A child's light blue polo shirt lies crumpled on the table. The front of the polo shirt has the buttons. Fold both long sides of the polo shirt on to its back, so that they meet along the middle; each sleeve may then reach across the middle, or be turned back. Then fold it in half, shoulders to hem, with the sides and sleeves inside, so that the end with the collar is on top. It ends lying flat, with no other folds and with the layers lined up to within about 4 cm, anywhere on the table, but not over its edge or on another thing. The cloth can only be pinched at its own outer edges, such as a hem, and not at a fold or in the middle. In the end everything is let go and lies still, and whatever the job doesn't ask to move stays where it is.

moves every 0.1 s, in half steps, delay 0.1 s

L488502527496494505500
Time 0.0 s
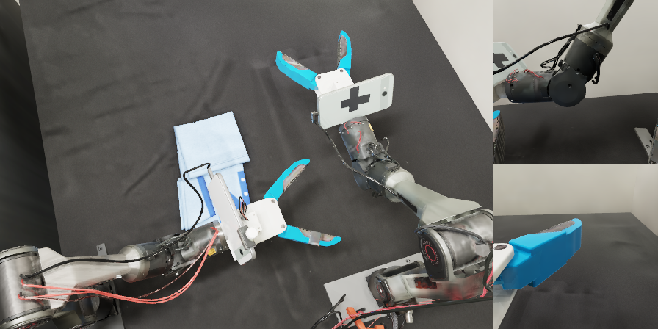C571 R531684382471499596596506529136 L537681294593499538538512408135

L476504556492486511500
L466502576489482513500
L474488560490486508500
L469476560489486506500
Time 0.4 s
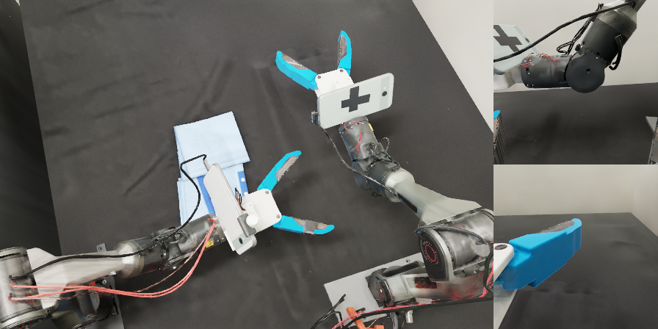C571 R531684382471499596596506529136 L534685302590508543542511410135

L461472562489484506500
L453470572489480509500
L464474554492486507500
L459478550492486507500
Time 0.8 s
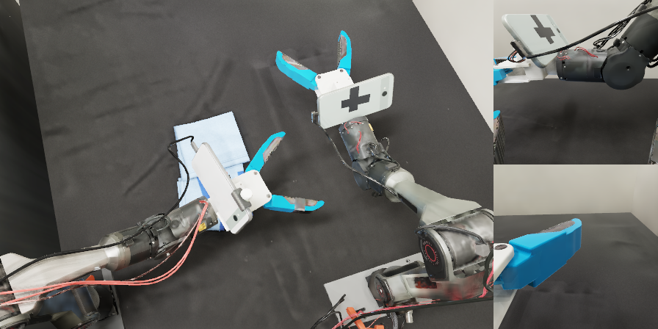C571 R531684382471499596596506529136 L528683312585516551550509414135

L449480553489482506500
L440478561487480509500
L454478546491484505500
L447482545489484504500
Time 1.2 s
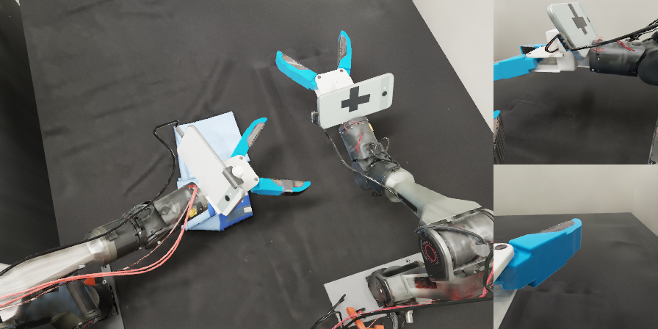C571 R531684382471499596596506529136 L520683321578525557557507418135

L440486545489482506500
L428486551486478508500
L445484537491484505500
L442486532490484503500
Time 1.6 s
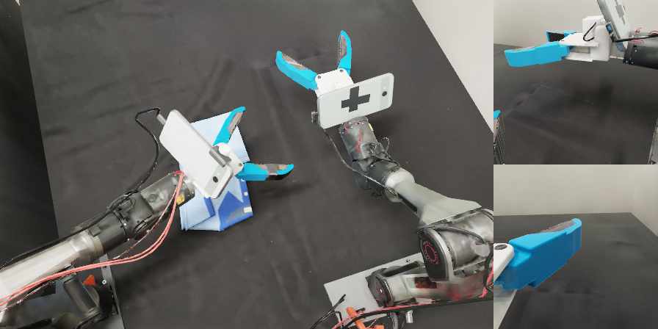C571 R531684382471499596596506529136 L510684328571533562565504424135

R498500501 L432490531489482504500
L421492535487480505500
R497500499 L441490526490484503500
R487498501497498499492 L442492527492484502500
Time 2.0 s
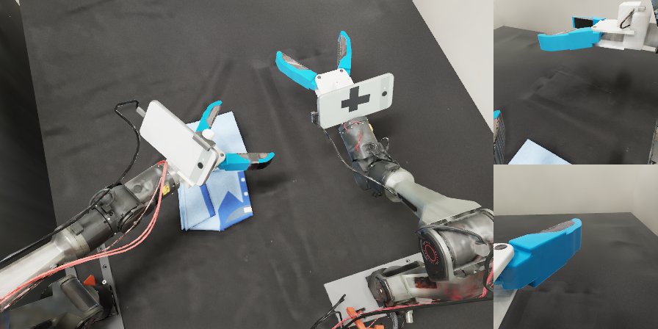C571 R531684382471499596596506529136 L499686333562541566572503430135

R476496502494494497492 L437494535492480502500
R467492502491494496500 L425494542490478503500
R476486502495496498500 L446490530494482501500
R462478498495492496485 L446490534496484500500
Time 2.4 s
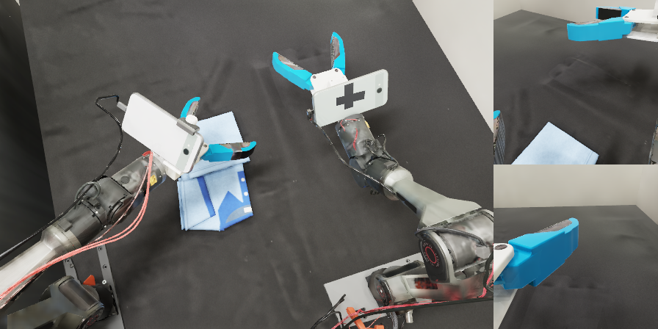C571 R527686382469505595595506531128 L489688338554547570579501438135

R451476498493490495485 L442492544496482500500
R438474495490488494493 L431496554495478503500
R454476496493490495500 L452494540496484500500
R455478488490490494486 L448502538494482501500
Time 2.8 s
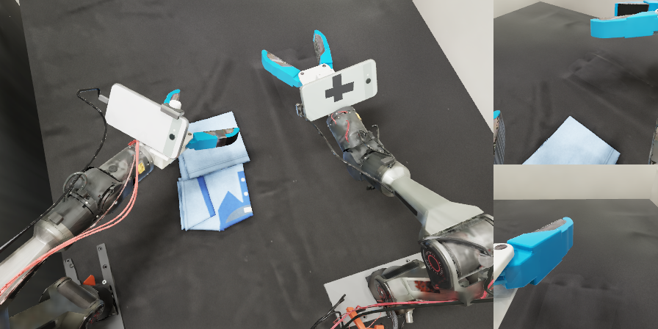C571 R519685382464512593593505535114 L480688345546550573584501446135

R450478484489490492486 L438508541493482504500
R440478478488486491493 L428510547490478503500
R454478482492490493500 L444504535493484504500
R458480478490490494485 L444504531492484502500
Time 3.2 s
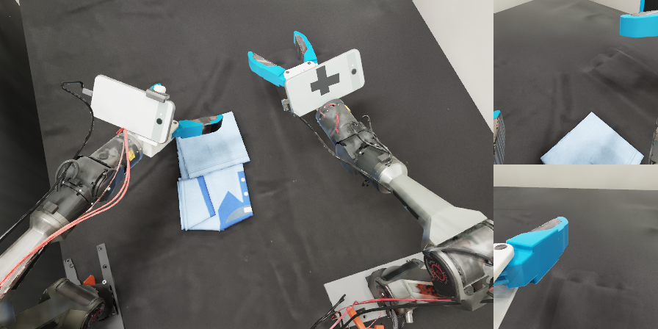C571 R510684379459520589591504541100 L469691351537555575589501455135

R457480471490488494485 L436506533492482502500
R448478464489486492492 L423510538492478502500
R461478471493490495500 L443506529494484501500
R463478466492490493485 L441506526494484501500
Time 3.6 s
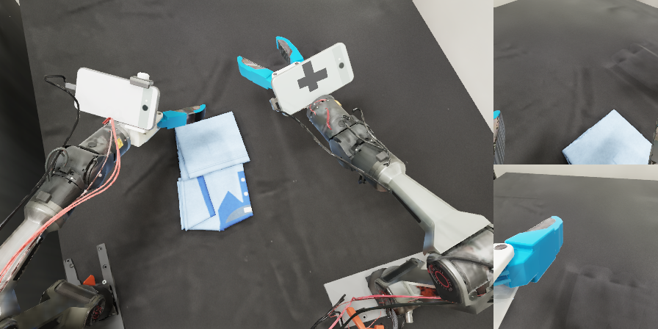C571 R503684375455528584588503547085 L459693356528559576593501464135

R462476459491488491486 L432506526492482502500
R458474452488488491493 L420508528491478500500
R468476463492490493500 L441506521494484501500
R472474458492490493485 L439506518494484501500
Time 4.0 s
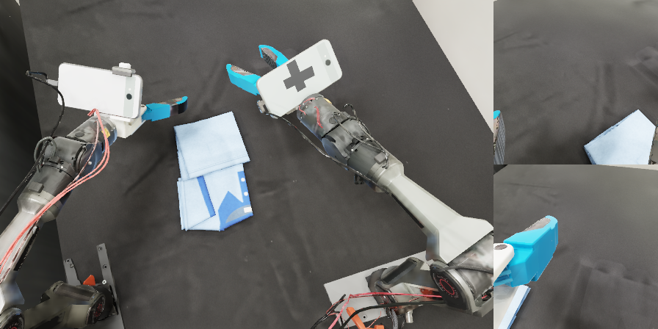C571 R496683369451537579585502552071 L448695360520563575596501474135

R471472452491488491486 L430506518491482500500
R468468442490486490493 L416508521489478501500
R475470454493488495500 L435506515492482502500
R480470447492490493485 L438506511493482499500
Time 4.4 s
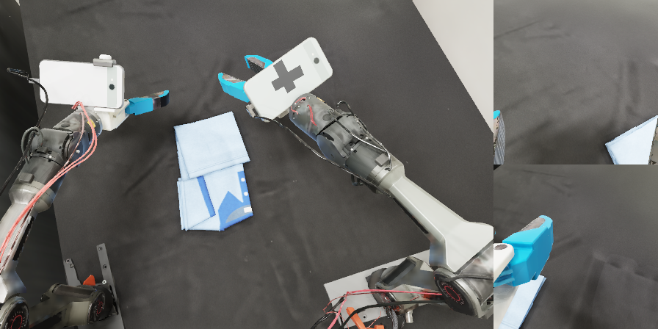C571 R491681361448544573582501557057 L437697363512566574599501484135

R484470438491488491485 L427508508493480499500
R485464428490488490493 L412510510491478500500
R491468446493490492500 L433506507493484499500
R496470443493490492485 L434506504493484499500
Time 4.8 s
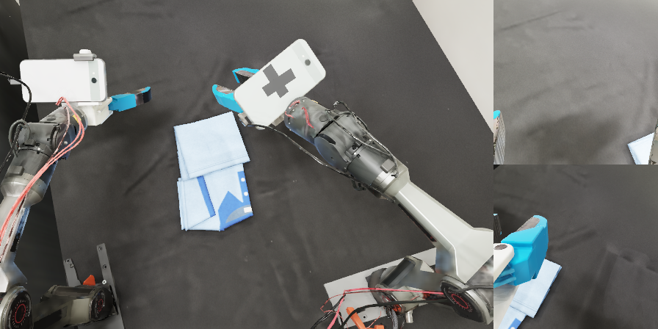C571 R488678352446551567578500563042 L425699364504570571600501494135

R498470435492488490485 L428506501491482500500
R498466421489486488493 L416508501490478499500
R498468439492490490500 L437506498492484498500
R505470435492490490486 L435506495492484498500
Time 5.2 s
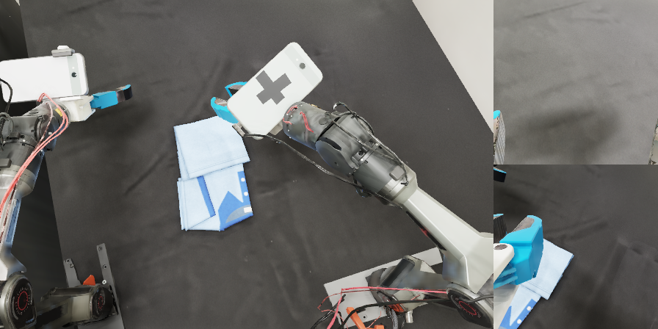C571 R486675342445558560574500568028 L413701364497573568600501504135

R512472427491488489486 L429508491492482498500
R517470420491486489493 L422508491492480498500
R515472437495490491500 L440506494493484499500
R515474444496490493486 L450504493495486498500
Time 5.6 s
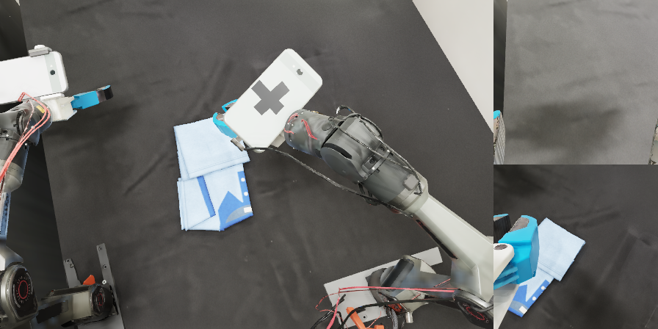C571 R487672331445565553569499572014 L402703363491576564599501514135

R516478450496492493486 L457502492495488498500
R519478455496494493500 L457502492495488498500
R517478461497494495500 L461500492496488497500
R518482470498496496500 L468500492496490497500
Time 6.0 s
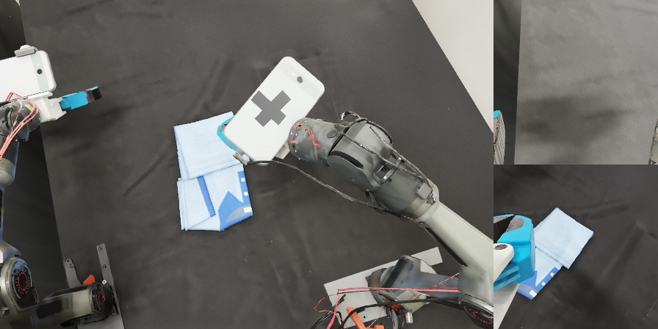C571 R488670323446569548566499575000 L395705361487578561598501519135

R514482476500496496500 L474500494497492499500
R512484477 L477498496497494499500
R511484478499496498500 L480498497497494499500
R513486482 L477498496497494499500
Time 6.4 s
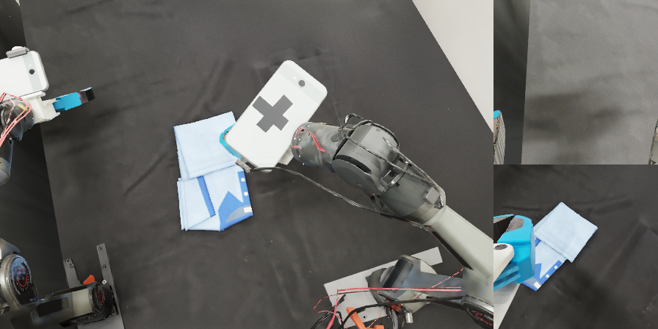C571 R489669319446571546564499577000 L392705360486580559597501523135

R512484480499496498500 L479498495499494498500
R510484485 L483498498
R508484489 L490496499
R506488490 L496496500
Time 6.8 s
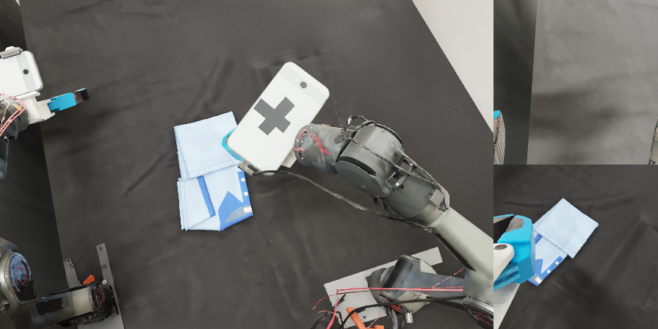C571 R490669317447572545563498578000 L389705360484580558597501525135

R505488493 L496496502
R503488494 L498496501
R503488494 L498496501
R503490494 L498496501
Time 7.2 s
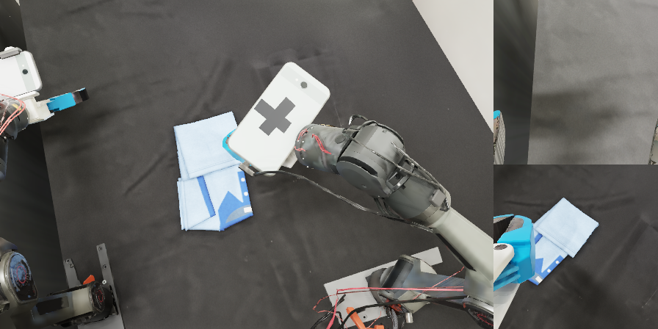C571 R491668317447572545563498578000 L388705360484580558597501525135

R503494496
hold
hold
hold
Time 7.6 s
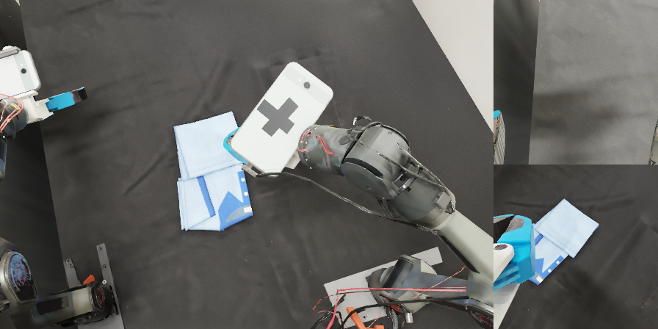C571 R491667316446571545563498578000 L388705360484580558597500526135

hold
R521508521500508500500 L524504503498494492495
R540516544502518499500 L546510504498488485495
R555524559502524499500 L562514505497484479500
R562528566502526499500 L570516503497484479494
R566526571502528499500 L569518501496482480494
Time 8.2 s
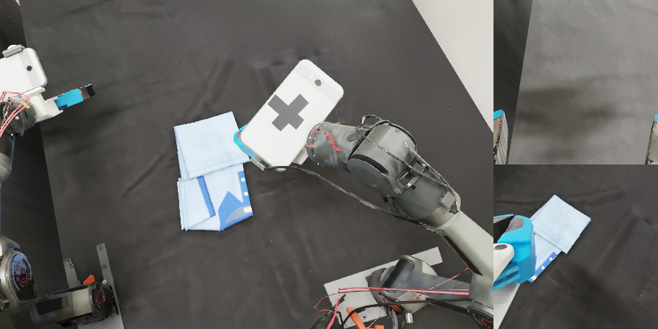C571 R497669321450572548568498574000 L395706361488582556594492532129

R566524571503528501500 L566518500496482480500
R569524567503528501500 L564518496494482481494
R572526563503528501500 L565516494495482482494
R574526560503528501500 L565514494495482482500
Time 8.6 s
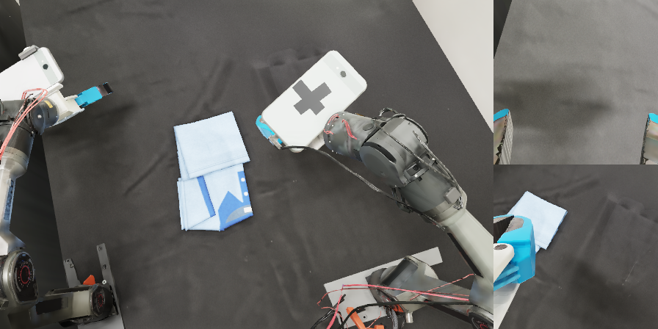C571 R508674330458572555578498563000 L405709360492584553589482542121

R577526556503528501500 L564514492495480482494
R578526555503528501500 L561516491495480482494
R579524552503528501500 L561516491495480482500
R581526547503528501500 L560514489494480485494
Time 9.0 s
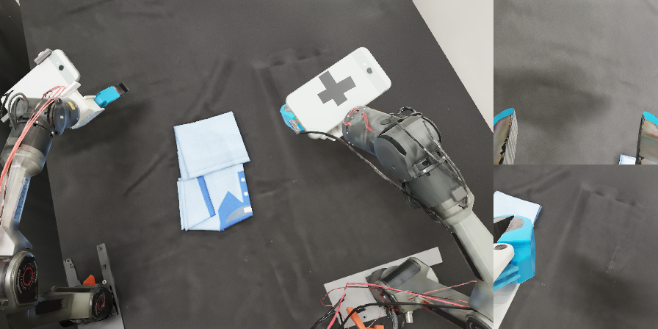C571 R520678338466572560586498551000 L416711359495587550581475552115

R582526541503528501500 L561516487494478485494
R583526539503526501500 L559514486494478485500
R586526535503528501500 L557514482494478485494
R586528532503528501500 L556514481495478487494
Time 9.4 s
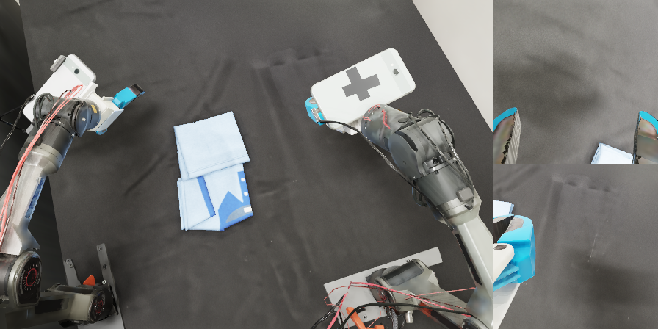C571 R533682344476572565593497537000 L425714357497589546572470563108

R584528529503526501500 L556512481493478488500
R587528525504526500500 L553514480494478489494
R589528520504528500500 L551514476494478489494
R587528516503528501500 L551512476494476489500
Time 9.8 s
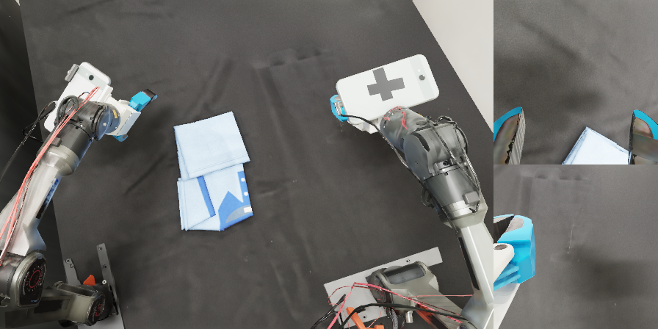C571 R547687347486572568597497524000 L435716354498590543561467572099

R589528512503528501500 L550512475494476489494
R592530509502528499500 L549514473494476489494
R590530505502528499500 L547512474497476490500
R590530501503528501500 L546510472497476490494
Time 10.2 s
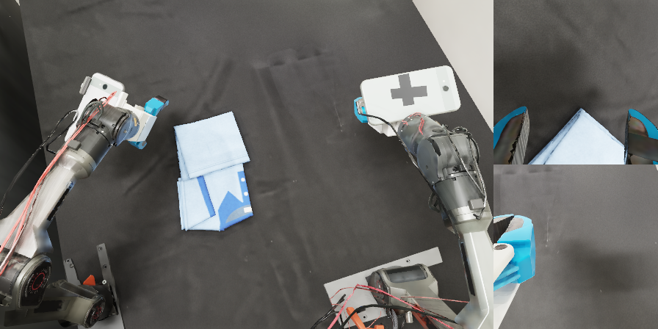C571 R561692348496572569600497509000 L443718350498592540548466581093

R592530497504528500500 L545510470496474493494
R591530495504528498500 L542512468496474493500
R586530491504528498500 L542512468496474493493
R586532487502528499500 L542508468498474492494
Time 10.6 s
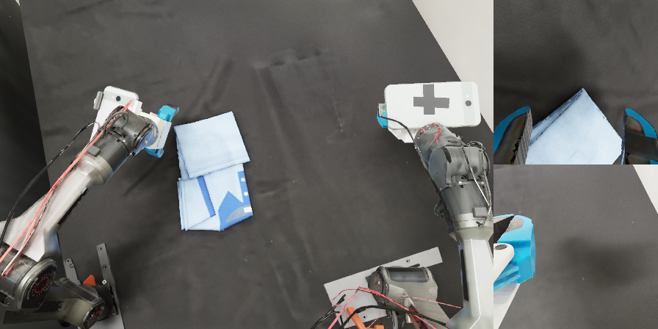C571 R575697346506572570600497494000 L451720345498593537535466587085

R589532483502528499500 L541508466498474492500
R589532478502530499500 L539506467499474494494
R586532473504528500500 L539504467499474494494
R582532471504528500500 L536504466499474494500
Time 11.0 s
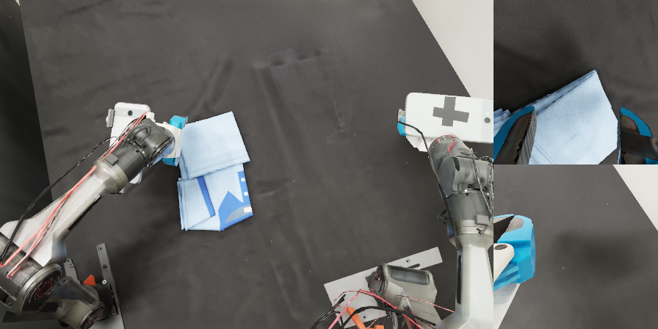C571 R588702343517572568598497479000 L458721339497594535520466592077

R582532466504528498500 L535502465502474495493
R578532464502528499500 L535504465502472495493
R577532462502528499500 L535504465502472495500
R575534458502530499500 L533504464503472494493
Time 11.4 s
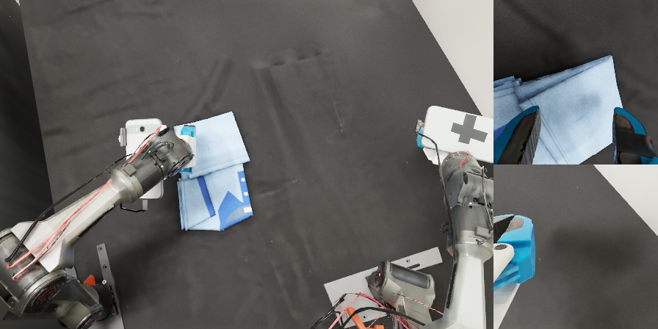C571 R601707336528571565593497464000 L464722333495594534505466594069

R571536454504530498500 L530504463503472494494
R566532454504528498500 L528504464504474495500
R551524468502520499500 L518504474504482498500
R544518471502518499500 L513502479504484498493
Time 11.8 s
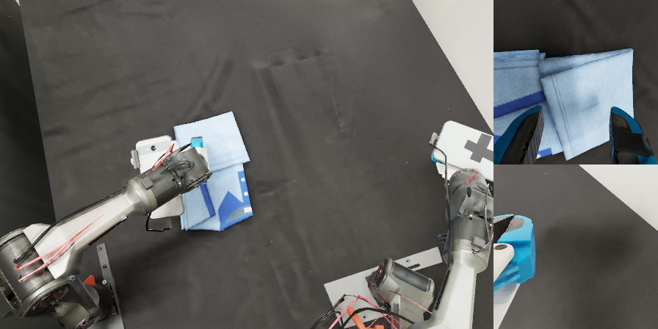C571 R611713329537571560587497450000 L470723327494594534489465593063

R536516473502516499500 L511500483504486498493
R533518473502514499500 L512500484505488497500
R528516476502512499500 L510500485504488498500
R523514480501510497500 L508500489504490500500
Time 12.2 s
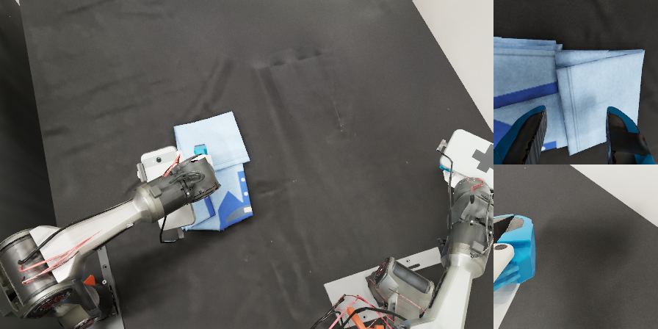C571 R616716324542571557582497443000 L472723323493594535481465592057

R521510484502510499500 L504500491503492501500
R520510487502510499500 L503500494504494500500
R522510486502510499500 L503498494504496500500
R520510487502508499500 L505498493504496500500
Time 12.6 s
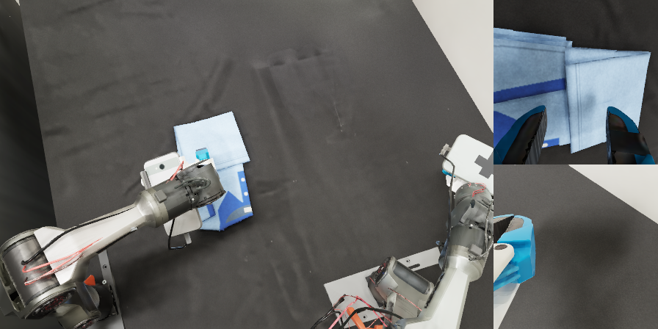C571 R618717322544571555580497440000 L474724322493593535476464590057

R519510485501508497500 L503500494
R515506490501506497500 L500500496
R509504495
R510502497 L495500498
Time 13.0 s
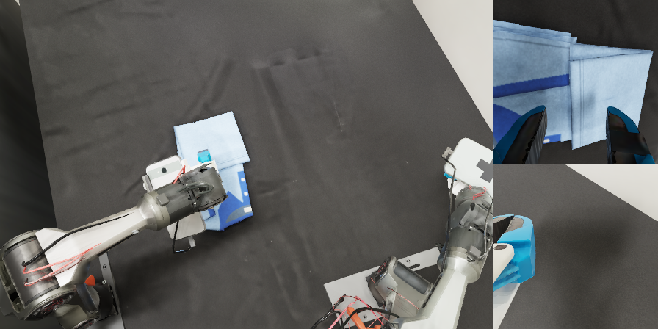C571 R620718320545571554578497438000 L475724321493593535474464590057

R508502498 L495500498
R506502499 L495502498
R506502499 L495502498
R506502499
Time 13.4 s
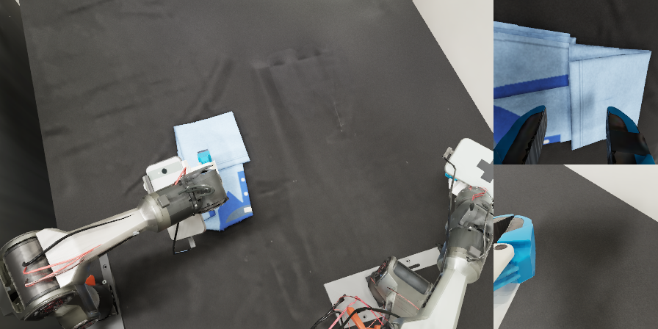C571 R620718320546571554578497437000 L474724321492593536475463589057

R504502498
hold
hold
hold
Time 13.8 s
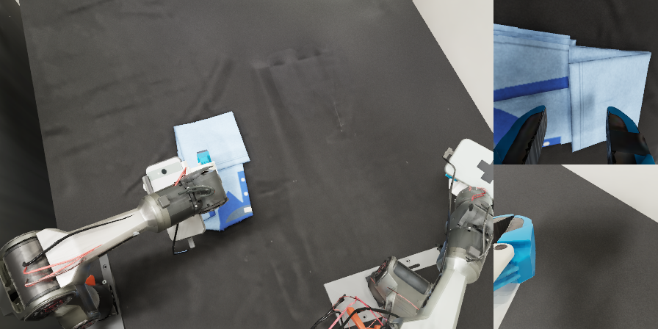C571 R621718320547570554577497437000 L474724321492593536475463589057

hold
L501504502495498498500
L499510503489498497500
L500516504484498495500
L503518505480500493500
L505518504480500493500
L505518504480500493500
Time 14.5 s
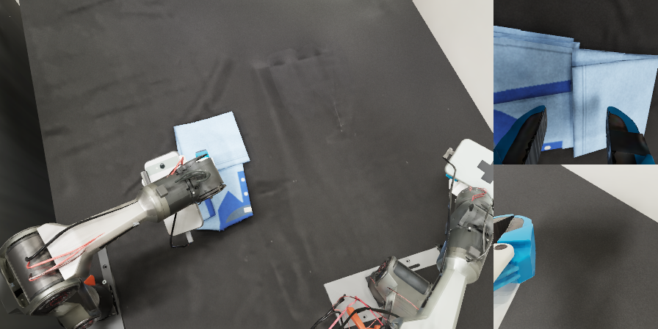C571 R621718320547570554577497437000 L473726321493595529474470592057

L505518504482500492500
L505518504482500492500
L506518506480500493500
L507518505482500492500
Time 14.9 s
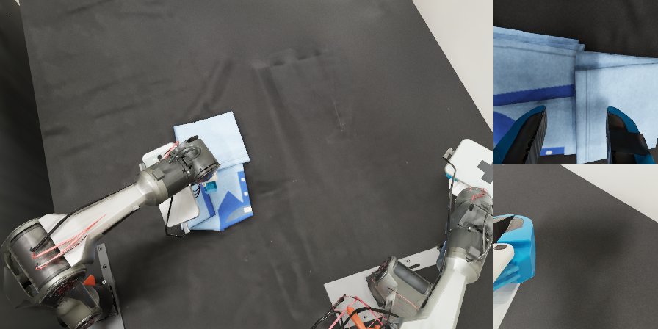C571 R621718320547570554577497437000 L473729321496598520473480594057

L507518505482500492500
L507518505483500494500
L506518506483500494500
L506516506484500493500
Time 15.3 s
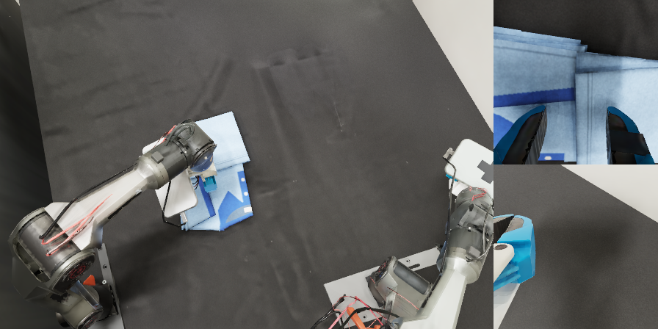C571 R621718320547570554577497437000 L473732322498599511472489595057

L506512503487500493500
L506512503492500493500
L508514502495500496500
L506514503
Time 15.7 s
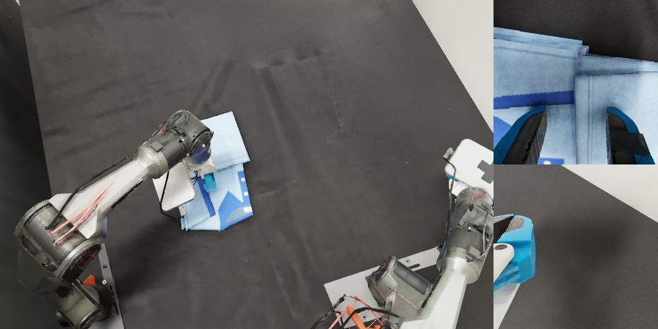C571 R621718320547570554577497437000 L472734322500600505472495596057

L507518505
L506522503
L505524502
L505528502
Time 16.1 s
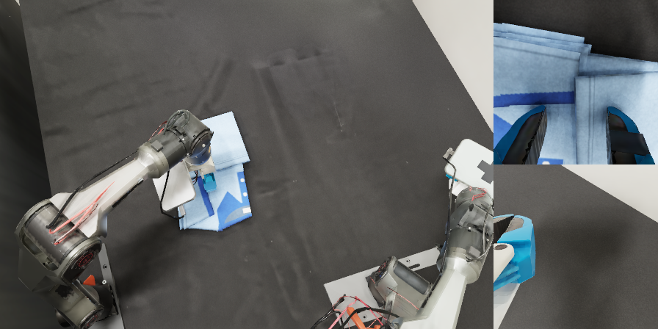C571 R621718320547570554577497437000 L473735322500600505472495596057

L503530501
L501532497
L500500500500500500500
L500500500
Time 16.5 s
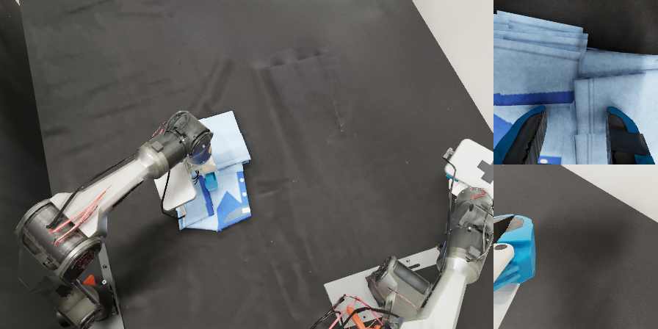C571 R621718320547570554577497437000 L474735323501600506472494596057

L499504498
L501504502
L500504500
L498504501
